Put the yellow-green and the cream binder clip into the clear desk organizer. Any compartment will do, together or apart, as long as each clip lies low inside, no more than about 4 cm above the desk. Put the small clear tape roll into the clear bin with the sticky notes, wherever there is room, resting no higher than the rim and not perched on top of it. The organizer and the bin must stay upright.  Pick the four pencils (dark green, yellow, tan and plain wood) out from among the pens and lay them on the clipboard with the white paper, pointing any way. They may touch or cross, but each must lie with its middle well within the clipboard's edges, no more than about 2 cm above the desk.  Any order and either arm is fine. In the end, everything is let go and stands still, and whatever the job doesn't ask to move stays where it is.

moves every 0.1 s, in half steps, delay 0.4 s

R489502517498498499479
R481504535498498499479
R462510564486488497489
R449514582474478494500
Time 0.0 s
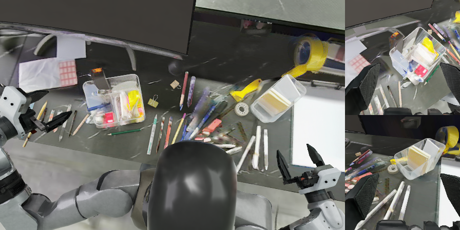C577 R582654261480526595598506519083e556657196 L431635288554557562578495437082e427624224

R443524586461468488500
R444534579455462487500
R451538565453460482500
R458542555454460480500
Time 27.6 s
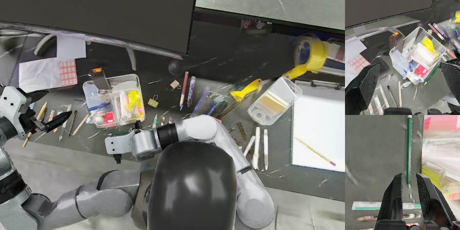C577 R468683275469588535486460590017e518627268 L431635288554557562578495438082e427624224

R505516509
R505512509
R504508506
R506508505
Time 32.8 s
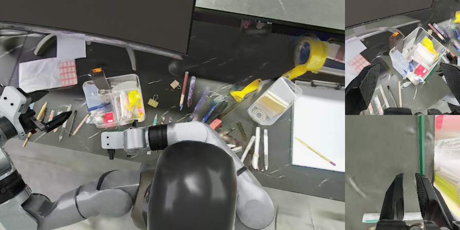C577 R466688272476595521497478597015e513628264 L431635288554557562578495438082e427624224

R501504489
R501504489
R501504489
R501504489
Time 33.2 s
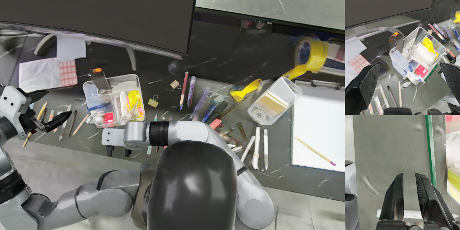C577 R467689270477597510505491599015e514628264 L431635288554557562578495438082e427624224

R501504489
R501504489
R501504489
R501504489
R501496489
R501488489
R500480496505492498500
R498476508516488499500
R497480521530480501500
R495484529539476503500
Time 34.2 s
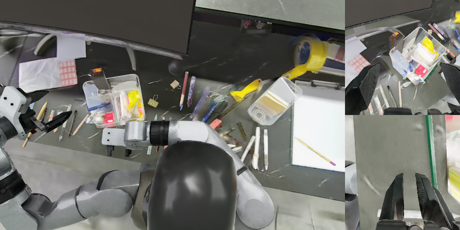C577 R467689269478597509506492600015e514628264 L431635288554557562578495438082e427624224

R493490532542474505500
R494496535544474506500
R494504526533480505500
R496510518522486504500
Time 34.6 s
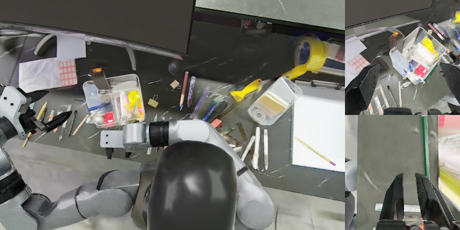C577 R466685271477596517498482598015e514626265 L431635288554557562578495438082e427624224

R496514513513494502500
R495516511506496501500
R497514512
R497512512
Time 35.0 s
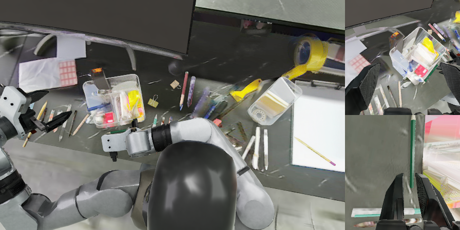C577 R466685276471590533487462592015e515627266 L431635288554557562578495438082e427624224

R498508508
R497506507
R500506504
R503506504
